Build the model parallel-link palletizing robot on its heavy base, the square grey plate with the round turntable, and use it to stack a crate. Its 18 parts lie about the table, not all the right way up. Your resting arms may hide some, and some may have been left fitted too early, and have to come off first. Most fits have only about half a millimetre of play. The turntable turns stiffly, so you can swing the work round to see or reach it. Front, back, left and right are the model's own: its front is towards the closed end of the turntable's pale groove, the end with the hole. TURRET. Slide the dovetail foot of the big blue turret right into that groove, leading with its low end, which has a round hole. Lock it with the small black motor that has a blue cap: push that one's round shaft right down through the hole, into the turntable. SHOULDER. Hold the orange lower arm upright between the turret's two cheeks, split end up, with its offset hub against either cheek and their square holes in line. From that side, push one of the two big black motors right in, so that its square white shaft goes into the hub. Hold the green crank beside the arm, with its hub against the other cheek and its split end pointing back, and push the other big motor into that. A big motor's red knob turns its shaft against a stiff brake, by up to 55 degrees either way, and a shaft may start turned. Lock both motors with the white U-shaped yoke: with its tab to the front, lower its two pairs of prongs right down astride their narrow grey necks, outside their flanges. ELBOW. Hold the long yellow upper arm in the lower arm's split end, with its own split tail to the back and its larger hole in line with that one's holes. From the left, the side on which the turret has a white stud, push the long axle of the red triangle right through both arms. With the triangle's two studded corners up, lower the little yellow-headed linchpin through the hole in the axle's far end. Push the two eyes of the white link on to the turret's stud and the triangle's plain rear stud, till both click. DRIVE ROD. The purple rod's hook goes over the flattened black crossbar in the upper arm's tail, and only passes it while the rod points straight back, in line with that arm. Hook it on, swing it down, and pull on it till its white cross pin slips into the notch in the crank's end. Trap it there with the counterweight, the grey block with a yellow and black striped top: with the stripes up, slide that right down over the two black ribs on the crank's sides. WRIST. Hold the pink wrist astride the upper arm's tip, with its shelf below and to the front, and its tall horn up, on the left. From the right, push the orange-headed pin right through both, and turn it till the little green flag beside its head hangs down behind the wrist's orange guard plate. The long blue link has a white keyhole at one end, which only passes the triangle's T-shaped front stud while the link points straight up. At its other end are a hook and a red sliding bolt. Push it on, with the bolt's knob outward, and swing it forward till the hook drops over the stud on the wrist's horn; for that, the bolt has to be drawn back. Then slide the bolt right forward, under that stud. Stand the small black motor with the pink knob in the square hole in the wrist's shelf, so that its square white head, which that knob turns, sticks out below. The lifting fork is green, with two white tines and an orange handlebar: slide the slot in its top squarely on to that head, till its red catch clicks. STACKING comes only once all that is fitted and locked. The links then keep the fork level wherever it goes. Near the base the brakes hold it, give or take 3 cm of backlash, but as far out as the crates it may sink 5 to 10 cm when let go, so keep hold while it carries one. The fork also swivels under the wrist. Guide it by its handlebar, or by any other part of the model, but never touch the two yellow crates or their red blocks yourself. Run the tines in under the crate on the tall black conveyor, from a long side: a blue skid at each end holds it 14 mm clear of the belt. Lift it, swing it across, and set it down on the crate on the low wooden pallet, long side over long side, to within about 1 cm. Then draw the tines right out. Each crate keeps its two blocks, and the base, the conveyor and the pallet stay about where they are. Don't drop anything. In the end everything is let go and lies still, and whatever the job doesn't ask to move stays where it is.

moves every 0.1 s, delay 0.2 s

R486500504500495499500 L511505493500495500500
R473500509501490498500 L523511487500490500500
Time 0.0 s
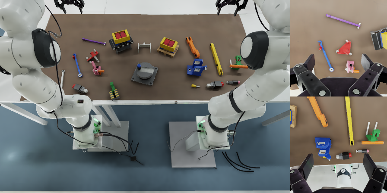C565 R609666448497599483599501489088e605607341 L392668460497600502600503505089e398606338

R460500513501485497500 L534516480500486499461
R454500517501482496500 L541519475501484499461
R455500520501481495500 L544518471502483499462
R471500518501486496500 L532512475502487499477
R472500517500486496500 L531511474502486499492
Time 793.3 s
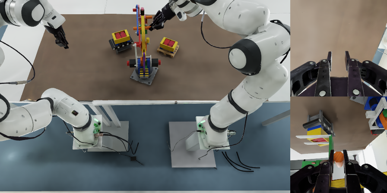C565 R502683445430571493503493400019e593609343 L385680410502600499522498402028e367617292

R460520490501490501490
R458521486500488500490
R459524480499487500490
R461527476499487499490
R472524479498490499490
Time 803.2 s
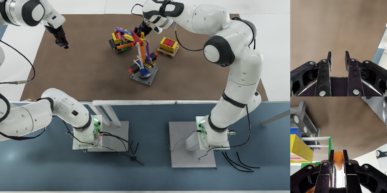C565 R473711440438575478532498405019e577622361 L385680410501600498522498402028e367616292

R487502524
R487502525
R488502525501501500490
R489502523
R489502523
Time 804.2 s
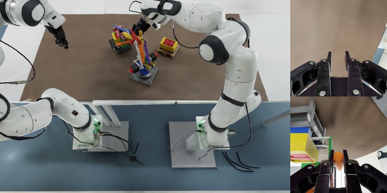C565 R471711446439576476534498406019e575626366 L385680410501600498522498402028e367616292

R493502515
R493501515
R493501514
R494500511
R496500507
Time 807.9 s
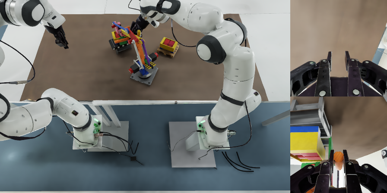C565 R469708450438575478532499405019e574628368 L385680410501600498522498402028e367616292

R498484503
R498489503
R498491503
R498492503
R498494503
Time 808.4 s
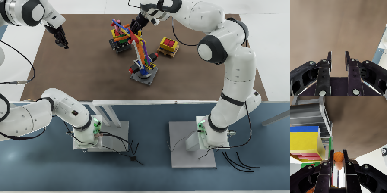C565 R469704450438575479531499405019e574627367 L385680410501600498522498402028e367616292

R498497503
R499500502
R499503502
R499504502
R499504501
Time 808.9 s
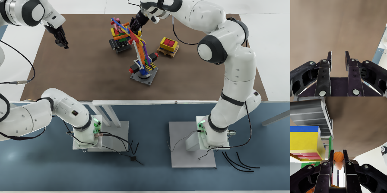C565 R469702451438575479532499405019e574627367 L385680410501600498522498402028e367616292

R509502506500503500490
R520501510500507501490
R531501514500510501490
R539500514500513501490
R544498511500514502490
R546496507500515502490
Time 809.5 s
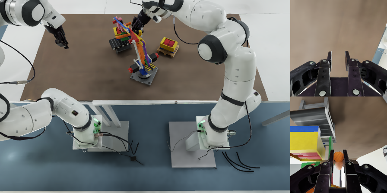C565 R473703454438576481528499404019e575627367 L385680410501600498522498402028e367616292

R547495502500516502490
R547495499500516502490
R548496495500516503490
R549497493500516503490
R550498490500516502490
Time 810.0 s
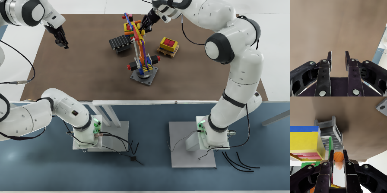C565 R487703460436577490514499401019e581621363 L385680410501600498522498402028e367616292

R550498488501515502490
R549498484501515502490
R549498481501515502490
R549498478501515502490
R549498475501515501490
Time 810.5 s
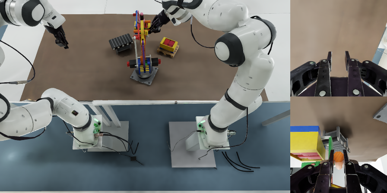C565 R503703460435576501497499400019e587615355 L385680410501600498522498402028e367616292

R548498472500515501490
R547498469500515501490
R546499466500514502490
R545499463501514502490
R543499462501514502490
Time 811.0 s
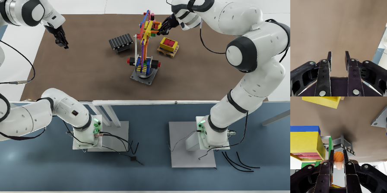C565 R517703456437576511481499402019e593609344 L385680410501600498522498402028e367616292

R540499461501513501490
R535500461501512501490
R530500462501510501490
R522500468501507501490
R518502471501506501490
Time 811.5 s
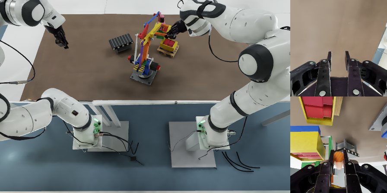C565 R530702449439576521467500405019e599606333 L385680410501600498522498402028e367616292

R516504473501505501490
R512504476501504501490
R512505476501504501490
R511505477501504501490
R511506477501504500490
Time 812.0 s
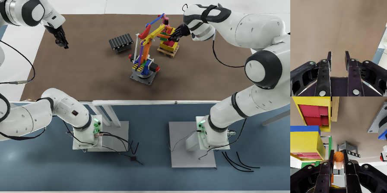C565 R534703445440576524462499408019e602605326 L385680410501600498522498402028e367616292

R512506477501504500490
R512507477501504500490
R512508476501504500490
R511508477501503500490
R509507479
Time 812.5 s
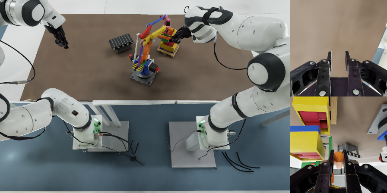C565 R536704443440576526459499409019e603605324 L385680410501600498522498402028e367616292

R507506481
R506505482
R506505483
R506505483
R505505485
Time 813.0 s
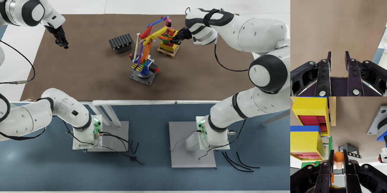C565 R537704441441575528457499410019e604605322 L385680410502600498522498402028e367616292

R503504489
R500502493
R497501497
R496501499
R495501501
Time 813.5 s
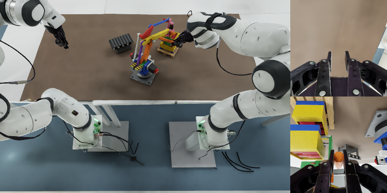C565 R540705437441575529456500410019e605605318 L385680410502600498522498402028e367616292

R495502501
R495502501
R495502501
R496502501
R496501502
R497501502
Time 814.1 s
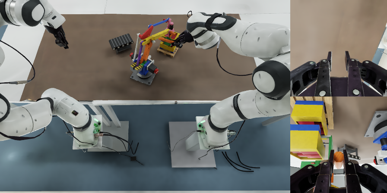C565 R539705437441575529456500410019e605605318 L385680410502600498522498402028e367616292

R497501502
R498501503
R498501503
R498501503
R499501504
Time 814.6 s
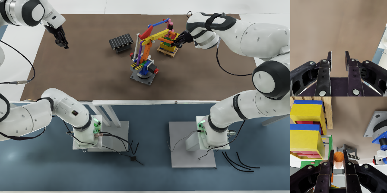C565 R539705436441575528457500410019e605605318 L385680410502600498522498402028e367616292

R499501504
R498503504
R498506504500500502490
R498508503
R499509503501500503490
R500510503
R501510502
R502509502
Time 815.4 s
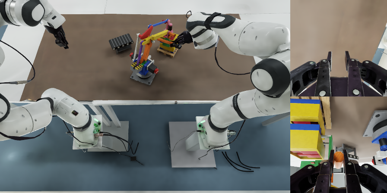C565 R538707436438574528458499409019e604605320 L385680410502600498522498402028e367616292

R502508501
R503507501
R503507501
R503507501
R503507501
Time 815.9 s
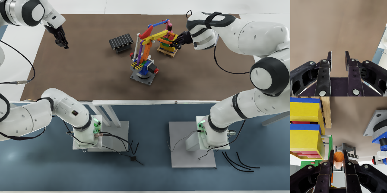C565 R537708437437573528458499409019e604605321 L385680410502600498522498402028e367616292

R503506501
R503505501
R503504501
R502502500
R502500500
R502500500
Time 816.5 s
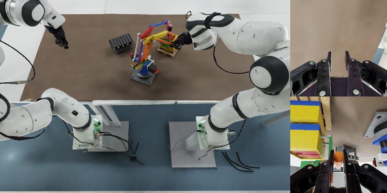C565 R537709437438573528458499409019e604605322 L385680410502600498522498402028e367616292

R502500500
R502500500
R502500500
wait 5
R502500500
R503500499
R504501499499499500490
R504501499
R504502499
R503502499
R503503499
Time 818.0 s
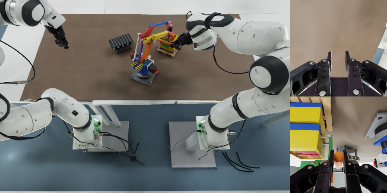C565 R538710437438573529457499410019e604605322 L385680410502600498522498402028e367616292

R502504498
R502505498
R502506498
R502507498
R502508499
R502508499
R501509499
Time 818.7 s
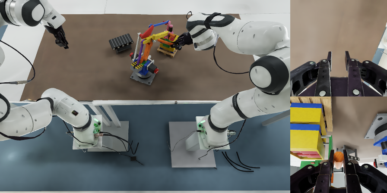C565 R539710437438573529458500409019e604605322 L385680410502600498522498402028e367616292

R501509499
R501509499
R501508499
R501507499
R501507499
